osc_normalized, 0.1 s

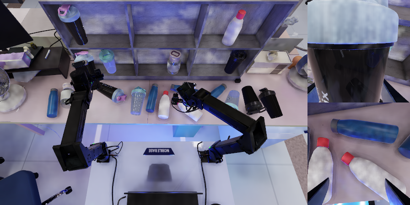R 287 -153 129, 49 -3 -87, -12 -99 -3, 87. L 390 378 255, 89 19 -41, 24 -97 9, 80. Camera -162 25 952, 47 1 -88, 0 -100 -1

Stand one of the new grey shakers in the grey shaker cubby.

[0.013, 0.061, -0.009, 0.004, 0.073, 0.008, -1.00, 0.033, -0.028, 0.081, 0.026, -0.087, -0.025, 0.10]
